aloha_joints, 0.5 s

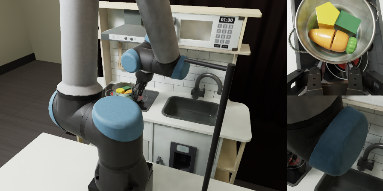R joints -193 -80 140 -153 -71 -97, 425 121 33, 13 30 -94, 99 -12 10, 35. Camera -379 -203 520, 82 30 -49, 35 -94 1
[-3.368, -1.397, 2.440, -2.678, -1.243, -1.686, 0.41]

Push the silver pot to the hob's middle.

[-3.446, -1.544, 2.438, -2.503, -1.240, -1.768, 0.72]
